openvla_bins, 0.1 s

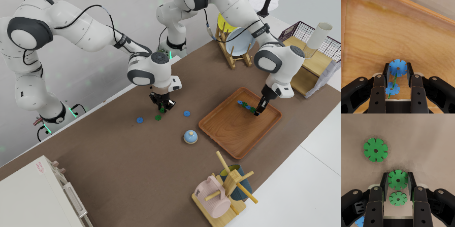R -40 -24 1142, 1 56 83, 87 41 -28, 32. L 433 -10 1108, -19 68 71, -49 56 -67, 32. Camera 957, -1 -55 -83

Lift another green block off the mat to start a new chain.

128 128 128 128 128 128 77 128 128 128 128 128 128 1
